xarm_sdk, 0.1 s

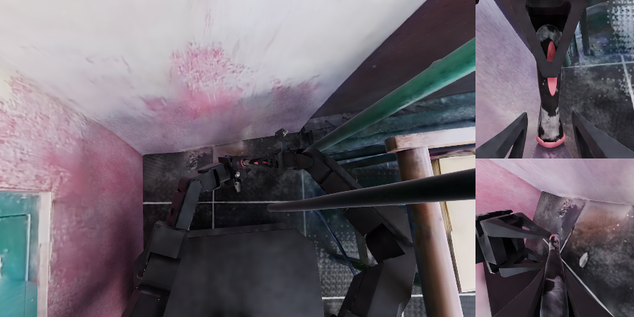R 429 -148 246, 9 79 -60, 36 -59 -72, 20. L 429 -93 225, 31 -84 -45, -93 -16 -34, 47. Camera 306 -11 1138, 15 -6 -99, -8 -100 4
right.set_servo_cartesian([429.1, -148.4, 245.9, -129.8, -19.8, 9.4])
right.set_gripper_position(166)
left.set_servo_cartesian([428.8, -92.6, 224.9, -143.0, -55.6, -111.8])
left.set_gripper_position(398)

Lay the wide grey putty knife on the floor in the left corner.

right.set_servo_cartesian([429.0, -148.4, 245.8, -129.8, -19.8, 9.5])
right.set_gripper_position(3)
left.set_servo_cartesian([432.4, -97.3, 222.0, -143.3, -55.9, -111.8])
left.set_gripper_position(400)
